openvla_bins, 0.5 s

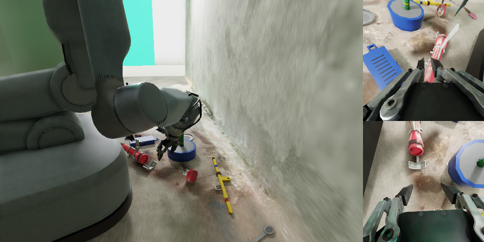R -74 162 879, -29 76 59, 68 -27 68, 73. L -269 101 1052, 62 78 -11, -33 13 -94, 16. Camera 558, 0 -93 -36

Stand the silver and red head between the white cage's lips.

168 139 109 128 128 128 186 138 124 137 118 100 130 40
